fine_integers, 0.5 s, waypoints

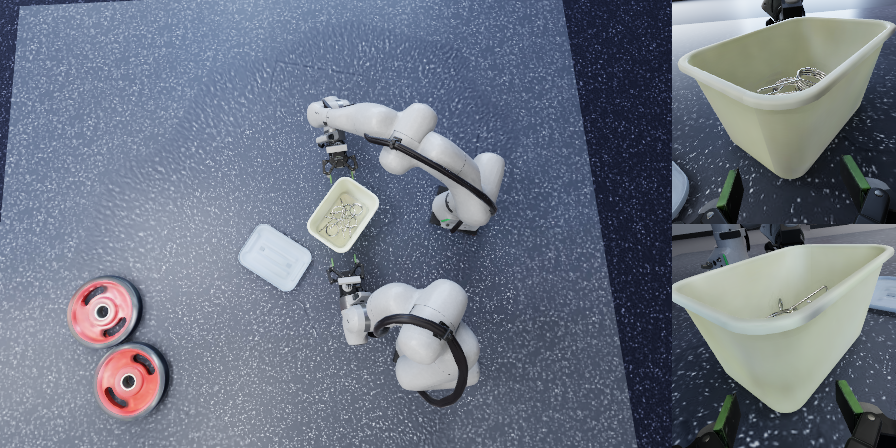R 478 -268 75, -43 86 -26, 90 44 0, 87. L 384 37 86, 42 -86 -30, -90 -44 2, 88. Camera 394 99 1445, 4 -13 -99, -96 -29 0
47764,-26804,7504,-10082,-16215,-7640,8718,38365,3696,8566,18110,-11084,13115,8758

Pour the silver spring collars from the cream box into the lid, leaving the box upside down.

47824,-26961,7600,-10083,-16206,-7676,8720,38925,2626,7543,17754,-11071,13553,8728
